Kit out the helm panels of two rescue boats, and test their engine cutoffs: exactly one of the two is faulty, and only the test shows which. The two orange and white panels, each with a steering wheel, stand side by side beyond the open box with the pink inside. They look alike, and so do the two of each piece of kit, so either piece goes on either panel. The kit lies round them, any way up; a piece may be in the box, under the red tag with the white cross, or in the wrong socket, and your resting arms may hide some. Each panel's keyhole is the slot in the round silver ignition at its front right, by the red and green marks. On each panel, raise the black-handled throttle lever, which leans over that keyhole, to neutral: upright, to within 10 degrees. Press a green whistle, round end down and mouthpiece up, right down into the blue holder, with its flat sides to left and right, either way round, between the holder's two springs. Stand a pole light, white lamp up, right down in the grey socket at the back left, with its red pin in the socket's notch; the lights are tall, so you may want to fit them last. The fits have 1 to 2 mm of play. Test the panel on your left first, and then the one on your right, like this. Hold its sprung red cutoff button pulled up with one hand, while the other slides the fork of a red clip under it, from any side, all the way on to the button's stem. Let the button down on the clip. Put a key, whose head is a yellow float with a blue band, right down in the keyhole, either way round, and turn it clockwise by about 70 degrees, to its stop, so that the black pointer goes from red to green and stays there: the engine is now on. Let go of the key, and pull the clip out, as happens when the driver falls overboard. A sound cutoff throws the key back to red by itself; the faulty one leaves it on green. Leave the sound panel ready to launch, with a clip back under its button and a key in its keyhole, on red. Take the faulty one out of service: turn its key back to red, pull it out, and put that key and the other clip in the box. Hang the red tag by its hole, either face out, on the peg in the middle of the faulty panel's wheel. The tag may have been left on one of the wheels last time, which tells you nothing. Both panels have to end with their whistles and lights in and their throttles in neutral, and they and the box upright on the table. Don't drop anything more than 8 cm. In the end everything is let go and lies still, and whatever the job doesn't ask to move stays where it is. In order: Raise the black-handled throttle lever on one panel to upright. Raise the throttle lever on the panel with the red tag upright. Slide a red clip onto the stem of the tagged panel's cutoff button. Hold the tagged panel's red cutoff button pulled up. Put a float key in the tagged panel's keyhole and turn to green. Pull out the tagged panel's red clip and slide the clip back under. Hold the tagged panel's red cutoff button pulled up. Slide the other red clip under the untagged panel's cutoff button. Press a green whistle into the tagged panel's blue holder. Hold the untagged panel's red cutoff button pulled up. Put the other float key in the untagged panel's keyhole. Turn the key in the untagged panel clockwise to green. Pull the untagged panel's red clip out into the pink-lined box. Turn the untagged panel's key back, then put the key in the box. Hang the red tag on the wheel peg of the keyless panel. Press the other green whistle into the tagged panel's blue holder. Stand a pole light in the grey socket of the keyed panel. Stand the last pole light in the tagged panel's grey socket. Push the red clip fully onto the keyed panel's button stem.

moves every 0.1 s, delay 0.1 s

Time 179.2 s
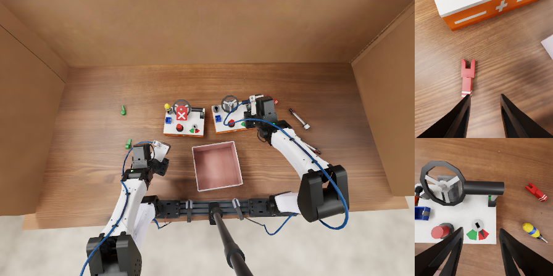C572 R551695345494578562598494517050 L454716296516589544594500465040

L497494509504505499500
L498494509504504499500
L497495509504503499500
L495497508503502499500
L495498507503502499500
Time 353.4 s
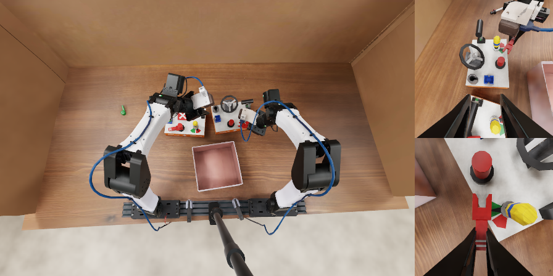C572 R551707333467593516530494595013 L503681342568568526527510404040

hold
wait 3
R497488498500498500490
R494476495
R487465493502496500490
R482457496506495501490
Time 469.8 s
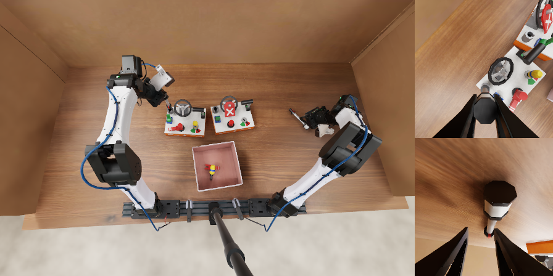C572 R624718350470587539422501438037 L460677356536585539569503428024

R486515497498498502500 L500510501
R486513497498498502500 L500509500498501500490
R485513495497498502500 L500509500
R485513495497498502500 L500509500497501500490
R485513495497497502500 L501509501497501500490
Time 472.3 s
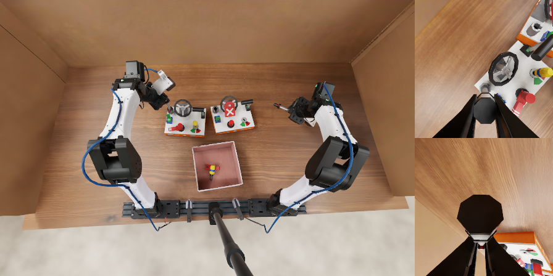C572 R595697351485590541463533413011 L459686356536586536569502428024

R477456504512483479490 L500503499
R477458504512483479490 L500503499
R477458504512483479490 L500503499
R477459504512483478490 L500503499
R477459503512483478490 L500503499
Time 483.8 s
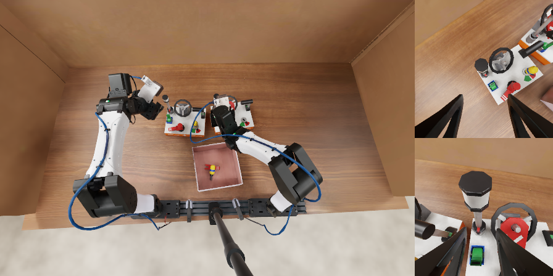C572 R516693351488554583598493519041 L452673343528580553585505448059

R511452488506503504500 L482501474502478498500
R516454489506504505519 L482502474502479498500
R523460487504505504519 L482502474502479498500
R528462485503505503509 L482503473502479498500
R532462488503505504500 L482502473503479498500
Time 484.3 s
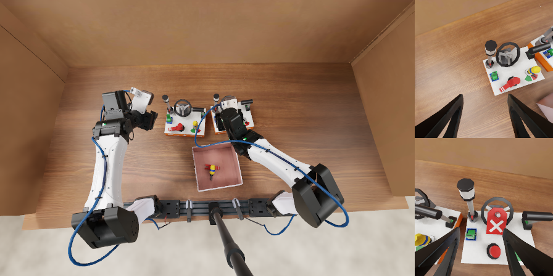C572 R525682341491557582598493516060 L446671332515576563596504472060

R533465488503505504500 L482503472503479498500
R532469488502504504500 L482504471502479498500
R531473487502504504500 L482505471503479498500
R532474488502503504500 L482506470503479498500
R532476488502503503500 L482507469503479498500
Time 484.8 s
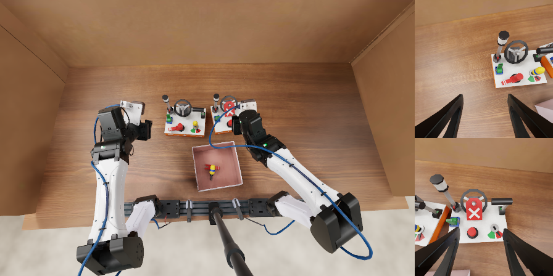C572 R540677335496561579599494509060 L442670323504573568600502491060

R532477488502502502500 L483507472502480498500
R532478487501502502500 L484508473502481499500
R532480488501501501500 L485510474501482499500
R531481488502501501500 L488511480499486499500
R532482487502500501500 L490511488498490499500
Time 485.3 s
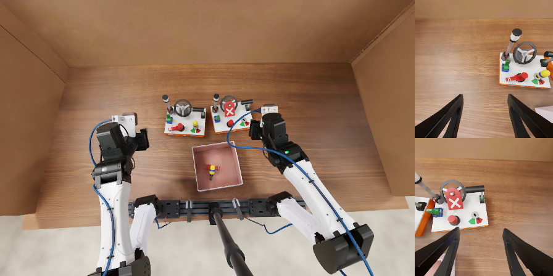C572 R558674327503566575600495501060 L438668313492568572599500511060

R531483487501500501500 L492512492498493499500
R529484488502499500500 L494513493497495500500
R524485490502498500500 L495512493497495500500
R519485492503497500500 L496512493498496500500
R515485494503497500500 L496509495499497500500
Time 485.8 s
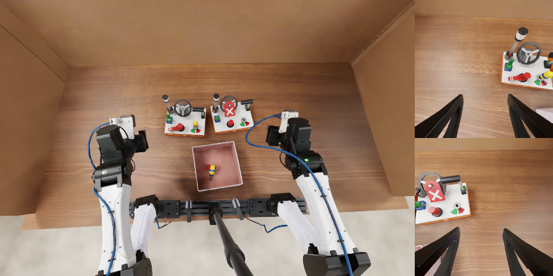C572 R572674320507570571600495495060 L437670313490570571599499514060

R510485497504497499500 L497504497
R507485498504497499500
R506485498504497499500
R506485498505497499500
R505484500505498499500
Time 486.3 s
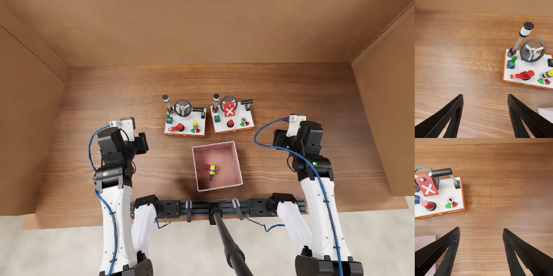C572 R577674317507572569600495495060 L436672311489570570599499516060

R504485499505498499500
R504486499505498499500
R504485500505498499500
R502487502505498499500
R500487504505498499500
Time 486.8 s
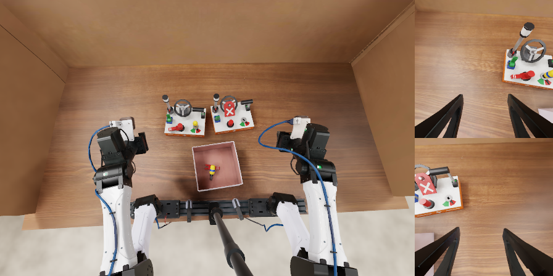C572 R580673314507573568600496495060 L436671311489570570599500516060

R499487504505498499500
R500486504505498498500
R500487505505498498500
R500487505505499499500
R500487504505499499500
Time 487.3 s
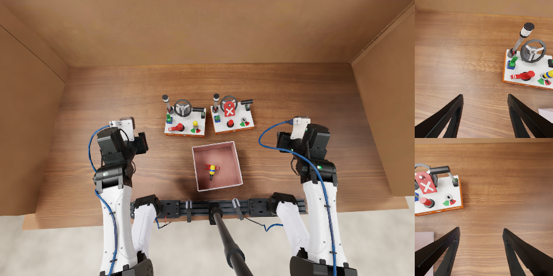C572 R580673314506572569600495496060 L436671311489570570599500517060

R500488505504499499500
R500490504503500499500
R501492504
R501492504
R500494503
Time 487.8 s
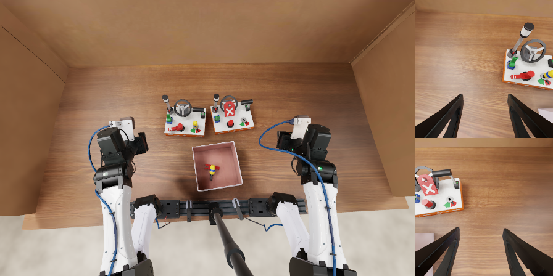C572 R579671315506570571600495497060 L436671311489570570599500517060

R500497501
hold
hold
hold
L501499501499506501500
L502498501498513501500
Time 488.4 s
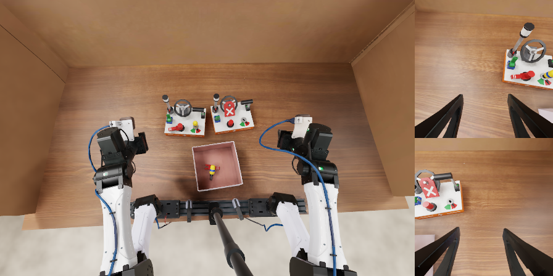C572 R579670315506569572600495497060 L435671311488570570599500517060

L505499504498522502500
L510498507498528502500
L515499512500532502460
L517499515502533502460
L517504517502533502467
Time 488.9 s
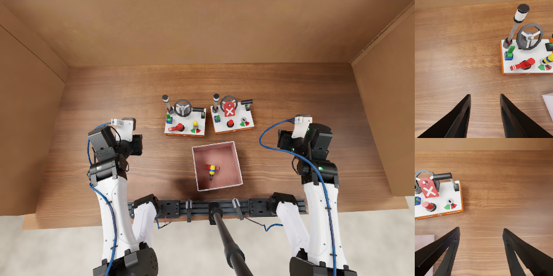C572 R580670315506570572600495496060 L435677312502575566600501495030

L517505518503533502485
L517508521504533502495
L516510522505533502500
L516512523505532502500
L516514524505532502500
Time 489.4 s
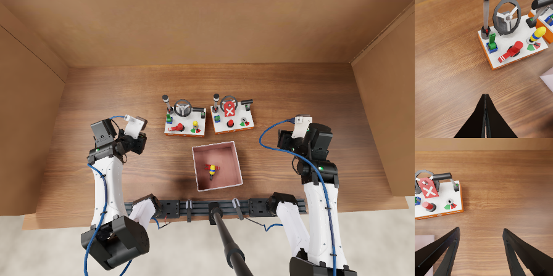C572 R580670315507570572600495496060 L440689316527579555590500456002

L516515525505532502500
L516516525505532502500
L518516525506532501500
L519517524506532501500
L519516523505532500500
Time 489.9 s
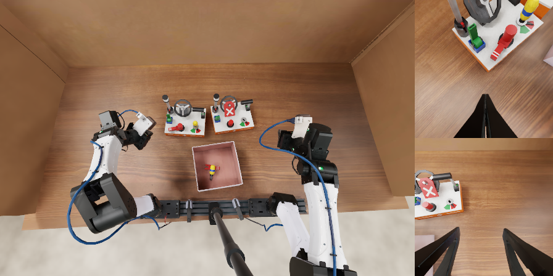C572 R580670315507570572600495496060 L444702322542581540569499428002

L518515521504532500500
L515506516505524499500
L514504514505522499500
L515503513504522499500
L514502513504518498500
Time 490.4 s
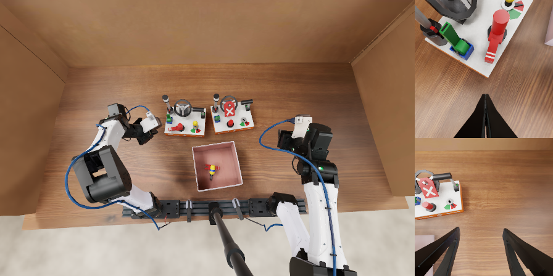C572 R580670315507570572600495496060 L446709326550583525546500411002

L514502511503518498500
L513501510502519498500
L515501511503517498500
L515501510503514499500
L514498508503510498500
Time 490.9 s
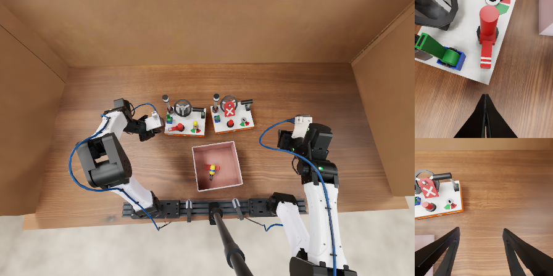C572 R580670315507570571600495496060 L449712327554583516529499404002

L513498508502506498500
L513499507501504498500
L515500507501503498500
L514500506500502498500
L511500505
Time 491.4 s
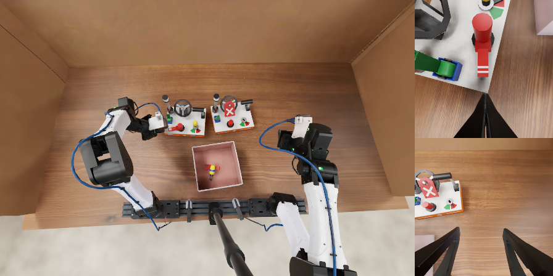C572 R580670315507570571600495496060 L452712328554583514523502403002

L508500503
L507500503
L508500503
L507499504
L505498504
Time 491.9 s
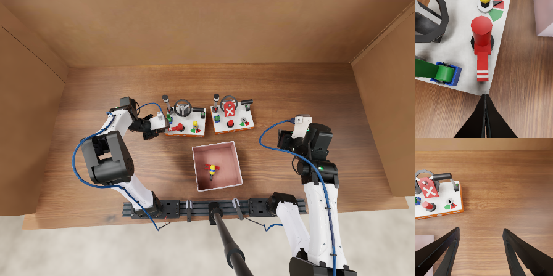C572 R580670315507570571600495496060 L453713328555583513523500403002

L502497505
L501496504
L501497502
hold
hold
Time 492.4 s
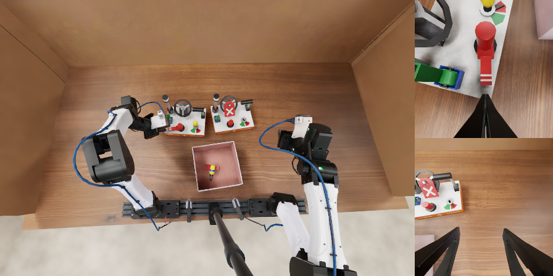C572 R580670315507570571600495496060 L454712329556582514523501403002

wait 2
L502500500
L505500501
L506500500
L506500500
L504500500
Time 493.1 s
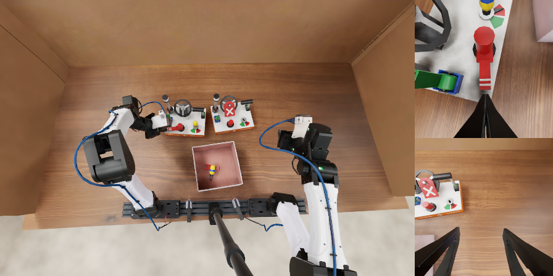C572 R580670315507570571600495496060 L455712329556582513522500403002

L504500500
L504500500
L504500500
L504500499
L505500499
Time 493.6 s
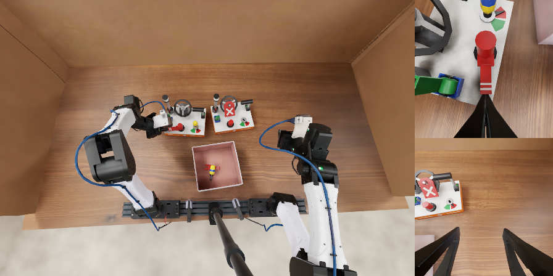C572 R580670315507570571600495496060 L457712330556582513523500403002

L505500499
L505500498
L505500498
L505500498
L504500498
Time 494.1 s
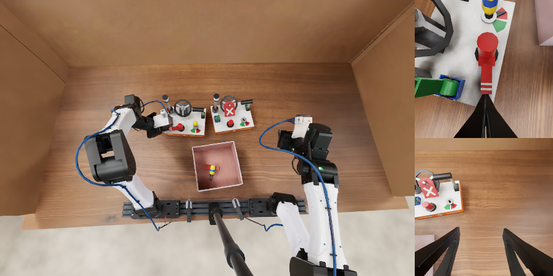C572 R580670315507570571600495496060 L457712330556582513524500403002

L505500498
L505500498
L505499497
L505499496
L504499496
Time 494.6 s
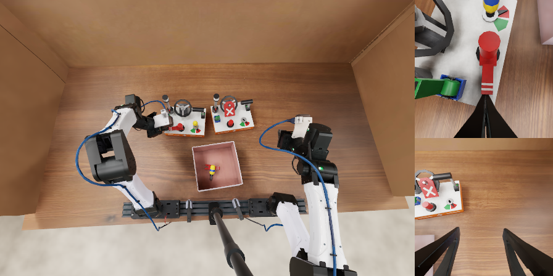C572 R580670315507570571600495496060 L457712331555582514523501403002

L504499496
L504499497
L504499498
L503499499
L502498499
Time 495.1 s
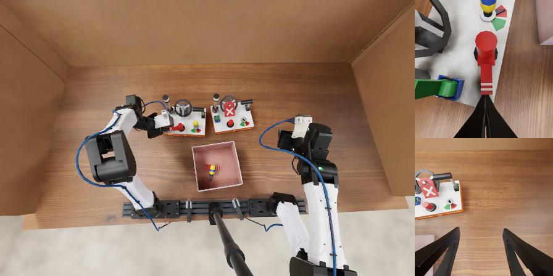C572 R580670315507570571600495496060 L458712330555583513523501403002

L501498499
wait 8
L493496501
L485494501502498500500
L481493500502496500500
L479492500502495501500
L471486495500488503540
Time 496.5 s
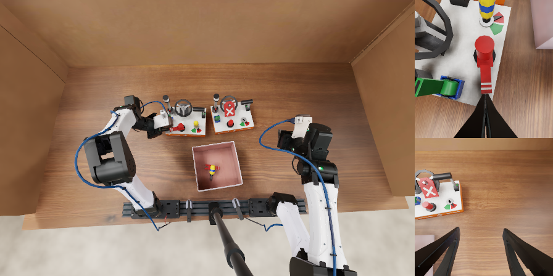C572 R580670315507570571600495496060 L458710330559580515524501403002

L462482490499482505540
L454473486497476506538
L451468484496474506519
L451466483495472505509
L452467483494472505500
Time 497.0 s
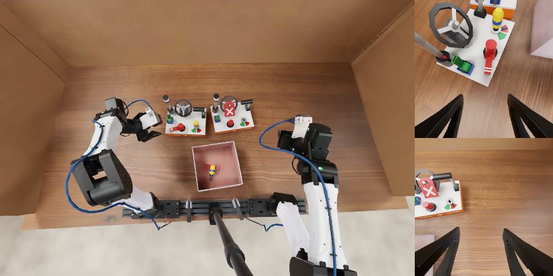C572 R580670315507570571600495496060 L449696326556577530544503410059

L459473485494473505500
L463478489494474505500
L470489493495480506500
L474499496494486506500
L478507497493490506500
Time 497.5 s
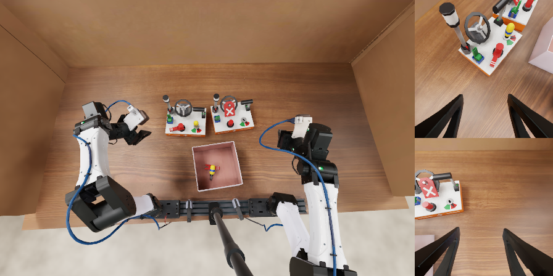C572 R580670315507570571600495496060 L441683322548576543565501424060

L478509497494492507500
L478509497494493507500
L478509496494494508500
L480509497495495508500
L485507499496497507500
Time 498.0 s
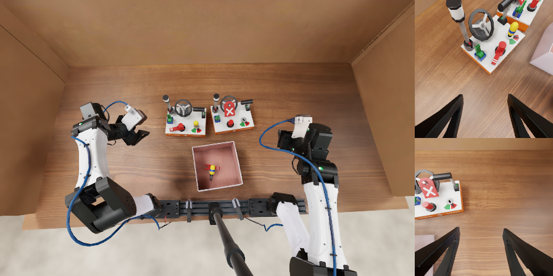C572 R580670315507570571600495496060 L439683321546578543569500427060

L489506500497498505500
L493503501498499503500
L495501502
L497499502
hold
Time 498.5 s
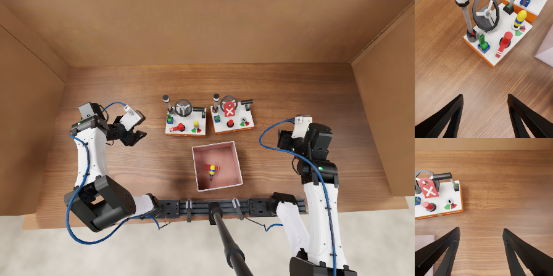C572 R580670315507570571600495496060 L436685321541582541570501429060

hold
hold
hold
hold
hold
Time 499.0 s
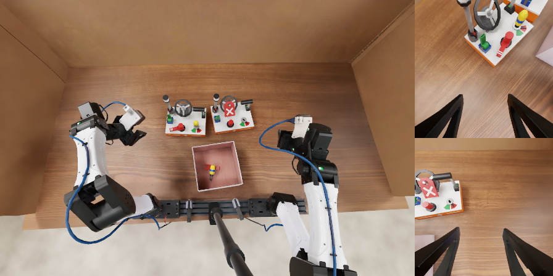C572 R580670315507570571600495496060 L435685321541582541570501429060

hold
hold
hold
hold
hold
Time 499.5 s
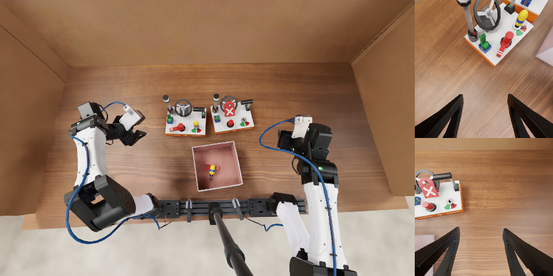C572 R580670315507570571600495496060 L435685321541582541570501429060

hold
hold
hold
hold
hold
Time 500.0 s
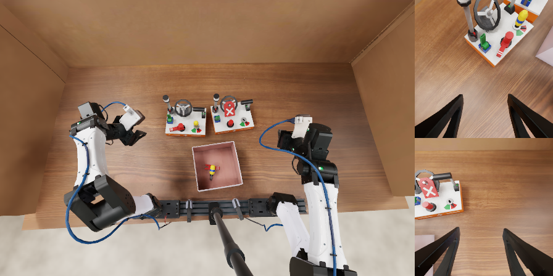C572 R580670315507570571600495496060 L435685321541582541570501429060

done
